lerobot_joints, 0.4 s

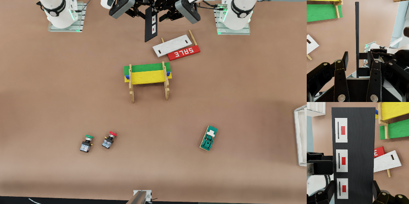R joints 75 -13 -5 -143 61 165 14, 213 17 313, 0 70 -71, -1 -71 -70, 71. L joints -77 -24 18 -150 -56 162 -11, 253 49 338, 0 -72 -69, 0 -69 72, 44. Camera 891 38 1033, -34 -1 -94, -1 100 0
{"right_j1.pos": 75.2, "right_j2.pos": -12.9, "right_j3.pos": -5.4, "right_j4.pos": -143.1, "right_j5.pos": 60.5, "right_j6.pos": 165.4, "right_j7.pos": 14.2, "right_grip.pos": 80, "left_j1.pos": -77.1, "left_j2.pos": -23.7, "left_j3.pos": 18.1, "left_j4.pos": -149.8, "left_j5.pos": -55.6, "left_j6.pos": 161.6, "left_j7.pos": -11.3, "left_grip.pos": 50}

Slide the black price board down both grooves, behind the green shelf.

{"right_j1.pos": 75.2, "right_j2.pos": -12.9, "right_j3.pos": -5.4, "right_j4.pos": -143.1, "right_j5.pos": 60.6, "right_j6.pos": 165.5, "right_j7.pos": 14.2, "right_grip.pos": 35, "left_j1.pos": -77.1, "left_j2.pos": -23.8, "left_j3.pos": 18.1, "left_j4.pos": -149.8, "left_j5.pos": -55.6, "left_j6.pos": 161.6, "left_j7.pos": -11.3, "left_grip.pos": 5}
